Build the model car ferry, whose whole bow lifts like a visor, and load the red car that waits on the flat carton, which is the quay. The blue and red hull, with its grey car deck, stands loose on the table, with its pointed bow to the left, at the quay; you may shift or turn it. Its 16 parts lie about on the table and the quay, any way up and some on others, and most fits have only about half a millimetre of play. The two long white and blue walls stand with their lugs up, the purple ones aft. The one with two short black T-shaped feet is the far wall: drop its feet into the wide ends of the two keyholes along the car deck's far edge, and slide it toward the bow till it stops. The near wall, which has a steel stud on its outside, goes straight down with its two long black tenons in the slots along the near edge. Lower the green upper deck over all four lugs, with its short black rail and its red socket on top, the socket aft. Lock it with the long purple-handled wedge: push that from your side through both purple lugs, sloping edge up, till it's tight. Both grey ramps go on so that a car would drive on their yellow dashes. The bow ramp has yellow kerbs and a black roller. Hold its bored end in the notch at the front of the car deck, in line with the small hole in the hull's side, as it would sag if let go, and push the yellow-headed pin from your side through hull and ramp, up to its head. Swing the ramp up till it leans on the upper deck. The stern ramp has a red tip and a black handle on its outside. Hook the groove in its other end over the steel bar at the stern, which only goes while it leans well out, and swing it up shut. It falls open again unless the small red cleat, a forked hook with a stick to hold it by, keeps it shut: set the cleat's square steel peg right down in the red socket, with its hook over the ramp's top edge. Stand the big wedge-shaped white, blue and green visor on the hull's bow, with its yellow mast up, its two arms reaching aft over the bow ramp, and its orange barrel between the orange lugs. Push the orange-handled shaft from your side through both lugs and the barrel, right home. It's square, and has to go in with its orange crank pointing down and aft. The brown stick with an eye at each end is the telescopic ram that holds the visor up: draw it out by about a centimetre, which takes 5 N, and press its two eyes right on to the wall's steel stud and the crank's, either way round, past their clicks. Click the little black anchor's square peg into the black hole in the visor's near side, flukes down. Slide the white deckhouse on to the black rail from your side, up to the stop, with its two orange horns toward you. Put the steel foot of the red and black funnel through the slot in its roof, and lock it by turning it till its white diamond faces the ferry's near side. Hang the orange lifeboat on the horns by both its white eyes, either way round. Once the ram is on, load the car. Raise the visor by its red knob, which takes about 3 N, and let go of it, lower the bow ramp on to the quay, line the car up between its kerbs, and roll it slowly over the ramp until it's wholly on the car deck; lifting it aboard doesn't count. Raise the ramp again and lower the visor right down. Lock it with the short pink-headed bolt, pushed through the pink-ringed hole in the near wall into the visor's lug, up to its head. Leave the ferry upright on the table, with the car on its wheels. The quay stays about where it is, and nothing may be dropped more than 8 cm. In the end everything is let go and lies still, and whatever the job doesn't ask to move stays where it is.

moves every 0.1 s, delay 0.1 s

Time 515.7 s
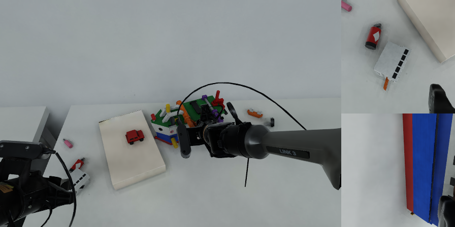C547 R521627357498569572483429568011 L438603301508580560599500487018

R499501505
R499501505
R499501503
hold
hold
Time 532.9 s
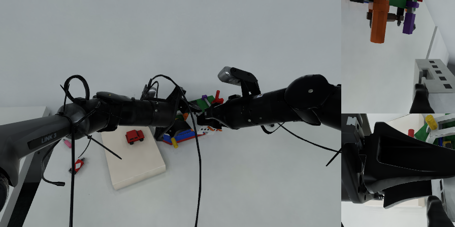C547 R516596334439567542579550535030 L510600342579551534542414530043

R500500500500501500470
R501500500500501500484
R501500500500501500484
R501500500500500500484
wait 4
L500500500500500500514
L500500500500500500510
L500500500500500500508
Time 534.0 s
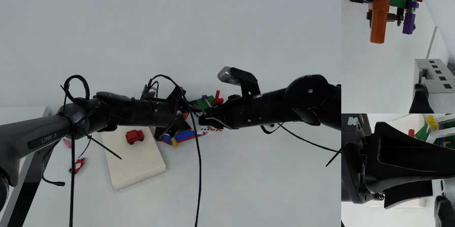C547 R516596334439567542579550535017 L510600342579551534542414530048

hold
L499503500
L499502500
L499502500
L499502500
L489497496
L479491492500499501500
R500507507504502494490 L469488486503500505500
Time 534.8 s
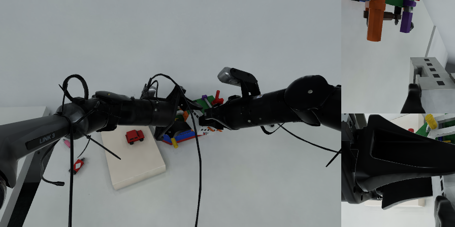C547 R516596334439567542579550535017 L509598341579550534542414529052

R501515515508503487490 L462488483505501508500
R503520520510504483490 L459493479508502514500
R503521522510504483490 L458498477510502518500
R502513517508503489490 L470502483507502514500
R502510515507503490490 L469503485508501515500
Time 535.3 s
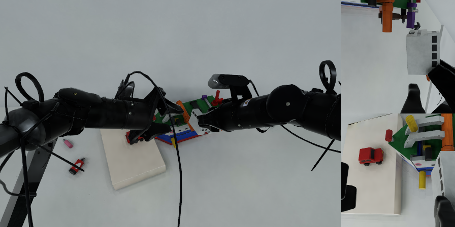C547 R517603340454573551588531536017 L495592332573557538555418518052

R501509515508503490490 L464503484510501517500
R500507512506503493490 L470503489508500514500
R500507513506502493490 L468503488509500515500
R499507513506502493490 L464504486510500517500
R498505511506501494490 L469504489508499514500
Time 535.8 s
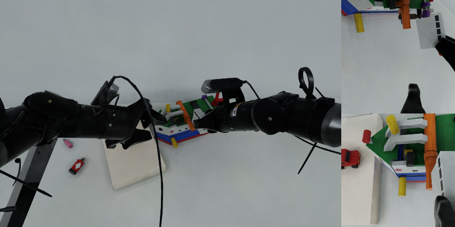C547 R518607343463574556592519535017 L486592326565564541567427508052

R498505511506501494490 L467505488508500516500
R498505512506501493490 L463507486508500518500
R498504510505501495490 L469506489507500515500
R498505511506501494490 L466507488507500515500
R498506511506501493490 L463509486507500517500
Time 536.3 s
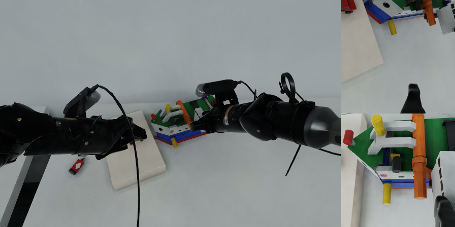C547 R519610347472574561594507533017 L474592319552571547581442498052

R497505510505501494490 L468509489506499515500
R497507511504501496490 L467511487506500517500
R497510512504500496490 L464513485507500518500
R497510510503500497490 L468511488506500515500
R496505507 L466512488506500516500
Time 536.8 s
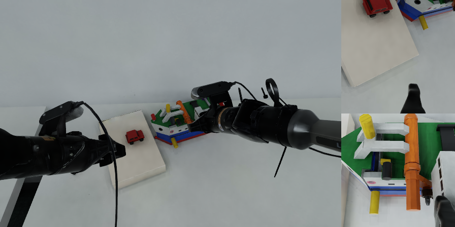C547 R519614351479572566595499532017 L462595311537577552592461493052

R495501504 L464514487506500518500
R496499503 L468513488505500517500
R496499502 L469512489505501516500
R496499502 L471511490505500515500
R496499502 L473510491505500514500
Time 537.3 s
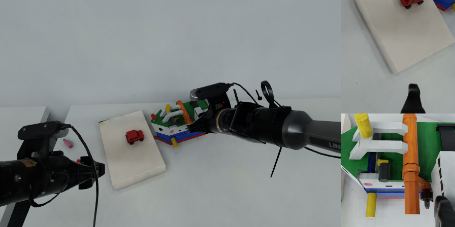C547 R519614351479572566595498532017 L451600305523580555597479490052

R497499501 L476509493505500512500
R498499500 L482506497504500509500
L485504498503500507500
L486504499503500507500
L486504499503500507500
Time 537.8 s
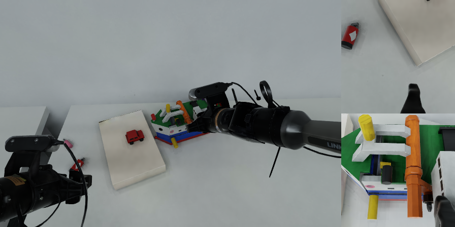C547 R518614352478571567594498533017 L445602302515580558599490488052

L487504498503500507500
L488504499503500506500
L488504499503500506500
L488504499503500506500
L490502500503500505500
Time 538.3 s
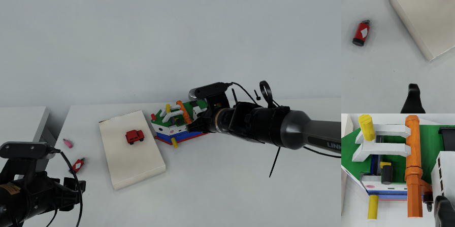C547 R518614352478571567594498533018 L442603300511580559599496487052

L492501502502500504500
L494500503502499503500
L495500503502499502500
L496500503
L496500503
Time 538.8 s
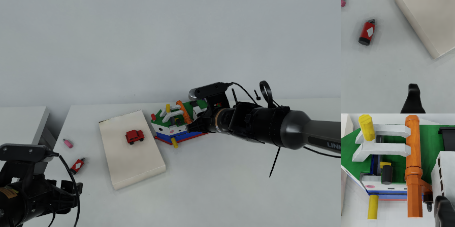C547 R518614352478571567594498533018 L441604299509580559599499487052

L497500503
L498501502
hold
hold
hold
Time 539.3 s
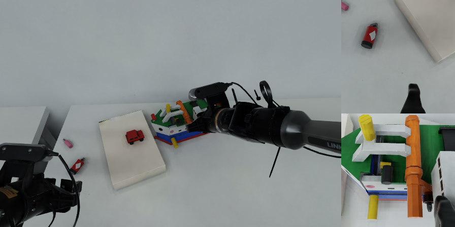C547 R518614352478571567594498533018 L440603300508579561599500487052

hold
R500501502
R500501504500501501490
R500501504
R500502504
R501502503
R502502502
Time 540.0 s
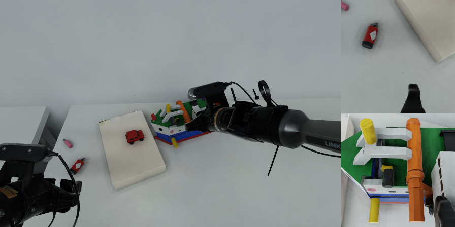C547 R518614352478571567594499533018 L440603300508579561599500487052

R502502501
R502502501
R501502501
R501502501
hold
hold
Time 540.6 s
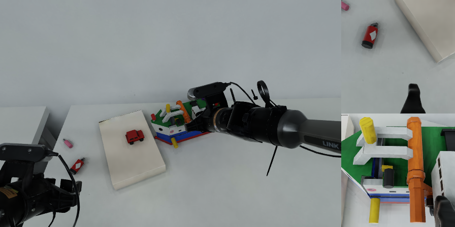C547 R518614352478571567594499533018 L440603300508579561599500487052

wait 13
R500499501
R499500502
R499500503
R499500504
R499500503
R499500503
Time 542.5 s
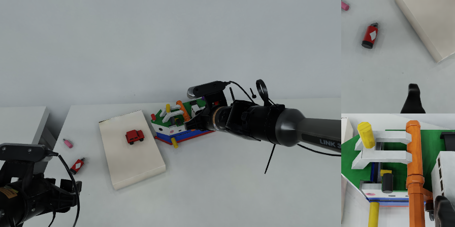C547 R517614354478571567595499532018 L440603300508579561599500487052

hold
hold
hold
hold
hold
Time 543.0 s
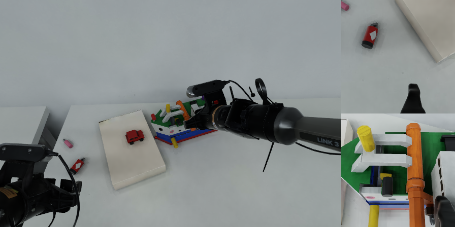C547 R517614355478571567595499533018 L440603300508579561599500487052

R501500500
R499500504
R498500508
R497500510
R497500511
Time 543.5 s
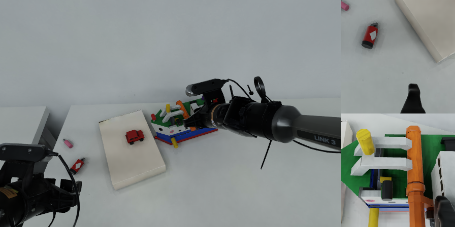C547 R517614356478571567595499532018 L440603300508579561599500487052

R497500511
R496500511
R496500511
R497500511
R497500510
